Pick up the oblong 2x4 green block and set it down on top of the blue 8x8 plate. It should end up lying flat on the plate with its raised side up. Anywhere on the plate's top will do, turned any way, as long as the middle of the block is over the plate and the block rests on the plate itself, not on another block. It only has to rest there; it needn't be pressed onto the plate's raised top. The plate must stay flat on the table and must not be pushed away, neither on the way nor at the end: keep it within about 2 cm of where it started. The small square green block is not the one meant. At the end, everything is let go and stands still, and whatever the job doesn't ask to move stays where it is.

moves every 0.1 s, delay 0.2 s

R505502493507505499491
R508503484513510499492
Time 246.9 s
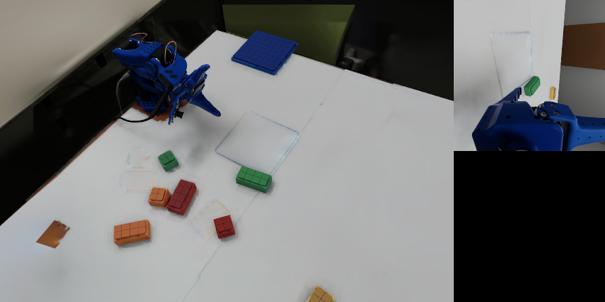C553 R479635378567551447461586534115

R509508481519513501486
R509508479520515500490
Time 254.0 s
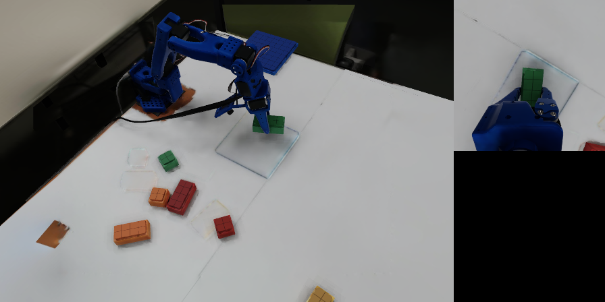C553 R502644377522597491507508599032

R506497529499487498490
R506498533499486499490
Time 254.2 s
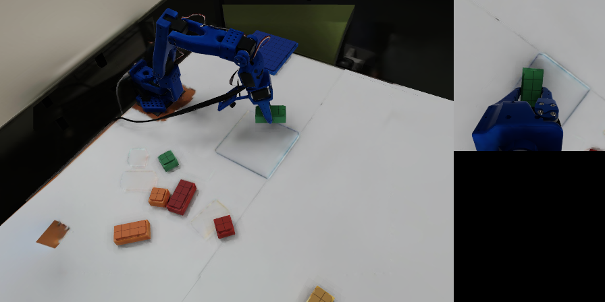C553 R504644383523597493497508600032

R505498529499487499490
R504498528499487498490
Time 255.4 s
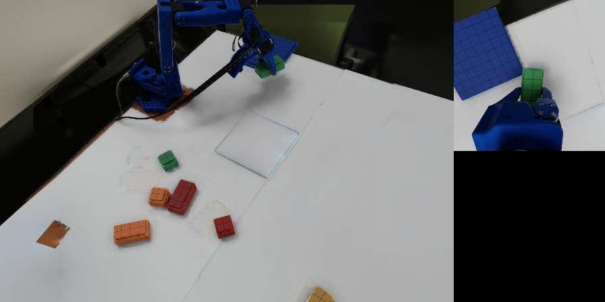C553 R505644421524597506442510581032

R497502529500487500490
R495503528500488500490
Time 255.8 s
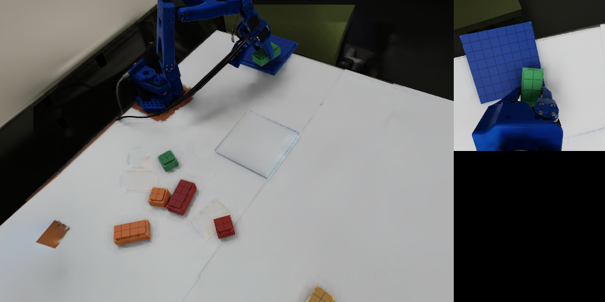C553 R504644433524597510429511569032

R497506517500493500490
R496509518499492501490
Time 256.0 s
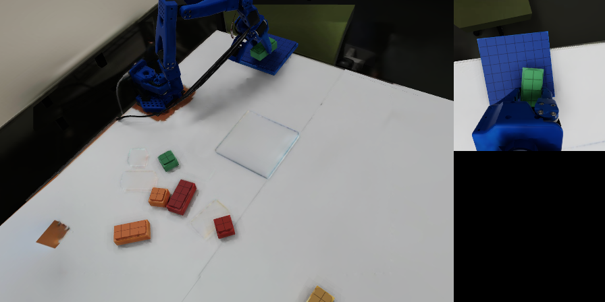C553 R502645438524596512424511564032

R497511515500494500490
R499512507
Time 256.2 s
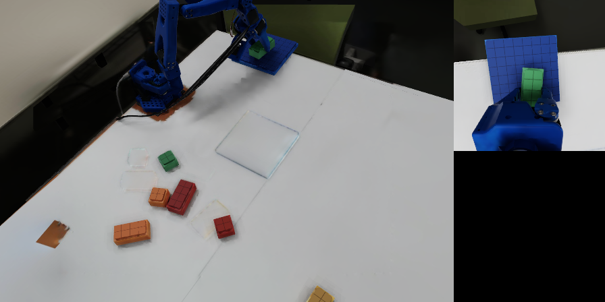C553 R501646441522597512421510561032

R500509501500499500490
R499507500
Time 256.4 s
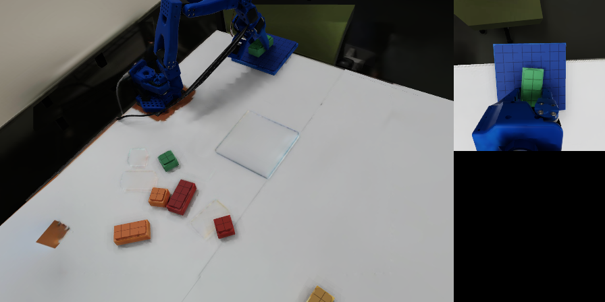C553 R501648444523596514419511558032

R499503501500500500519
R498502501500499500519
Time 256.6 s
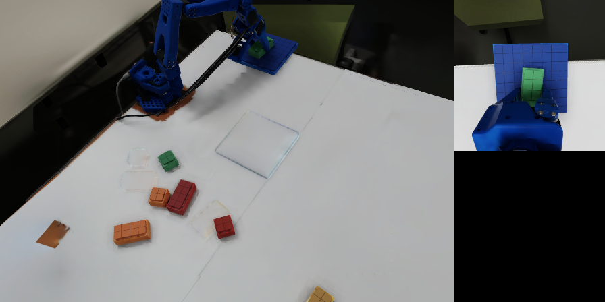C553 R501649444523596514419511557032

R498497502500499500515
R499493502
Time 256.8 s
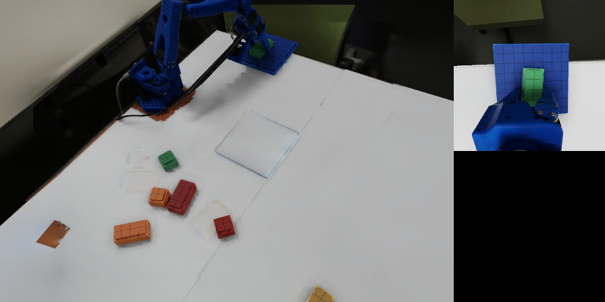C553 R501650444523596514419511557040

R500484501
R500476501
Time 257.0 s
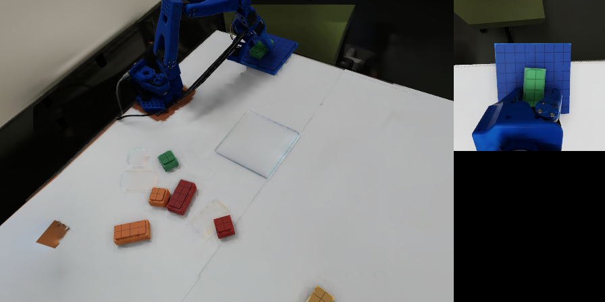C553 R500650444522597513418511556049

R502472501
R501473501
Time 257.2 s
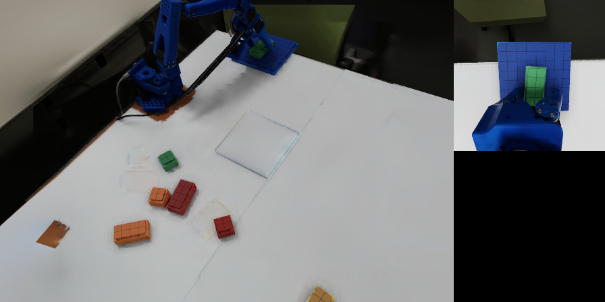C553 R500647444521597513418510556049

R501484501
R502493501
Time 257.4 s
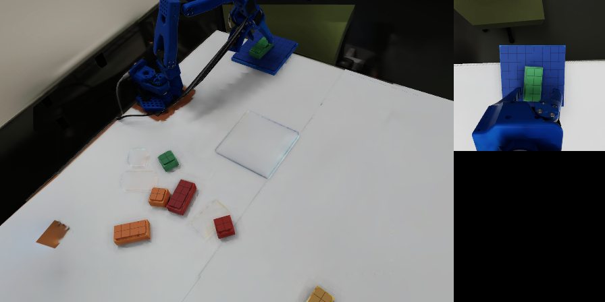C553 R500642444521597513418510556049

hold
hold
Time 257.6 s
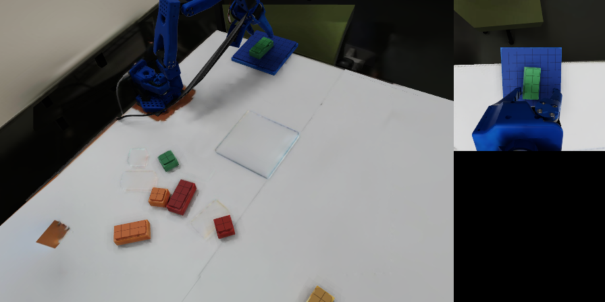C553 R500639445522597513418511556049

hold
hold
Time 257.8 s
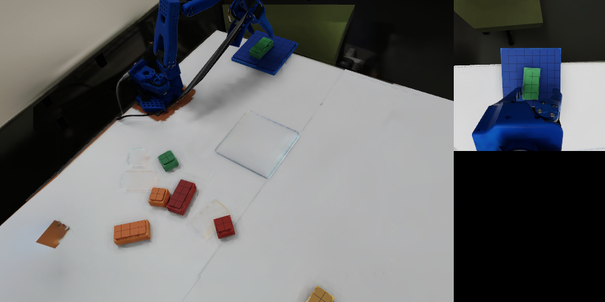C553 R501639445522597514418511556049

hold
hold
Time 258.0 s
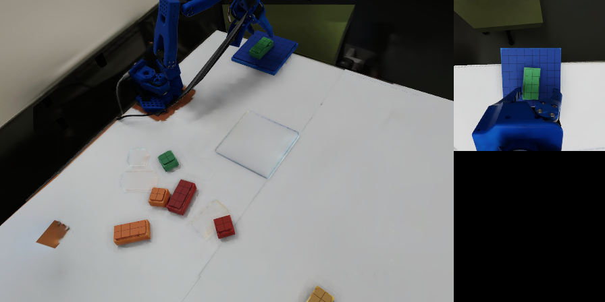C553 R501639445522597514418511556049

hold
hold
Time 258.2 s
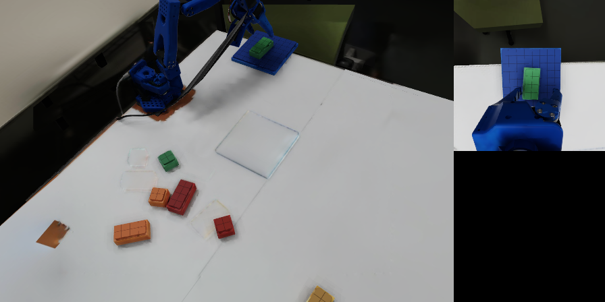C553 R501639445522597514418511556049

hold
hold
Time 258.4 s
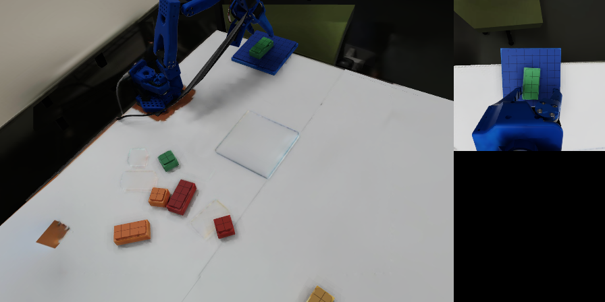C553 R501639445522597514418511556049

hold
hold
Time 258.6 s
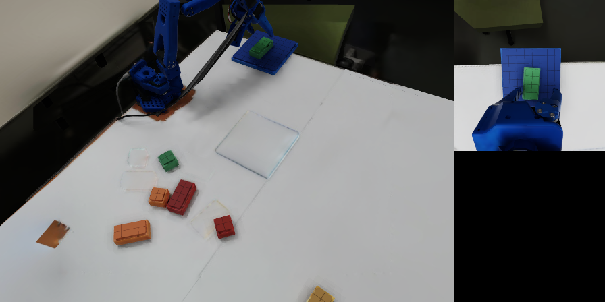C553 R501639445522597514418511556049

hold
hold
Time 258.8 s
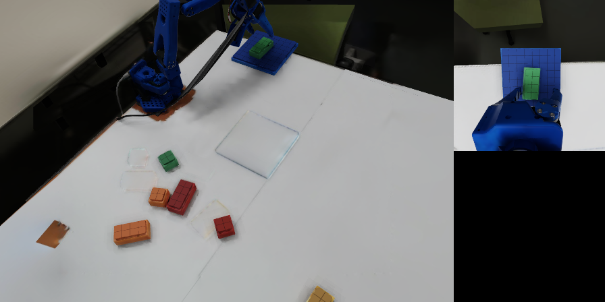C553 R501639445522597514418511556049

done
